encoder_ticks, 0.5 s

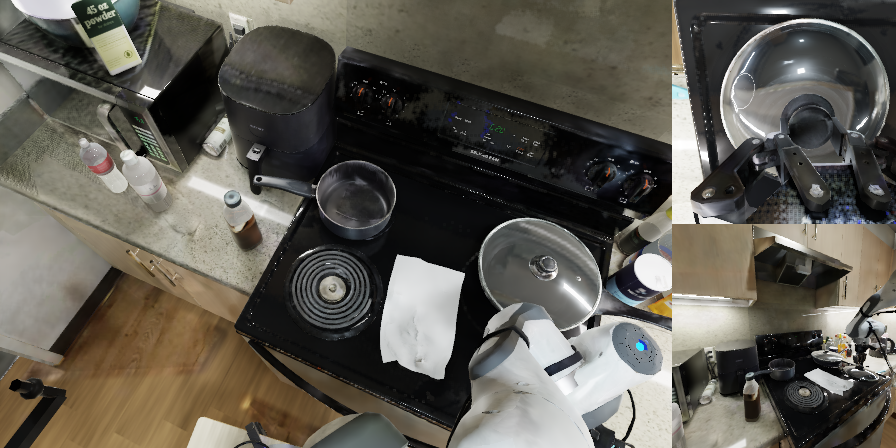R joints -15 5 -28 -136 4 139 -38, 357 -341 65, -2 1 -100, 13 99 1, 43. Camera 151 3 979, 45 12 -89, 25 -97 0
1874,2110,1728,497,2095,3635,1619,43

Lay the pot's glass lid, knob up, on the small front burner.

1873,2123,1730,495,2109,3665,1608,2
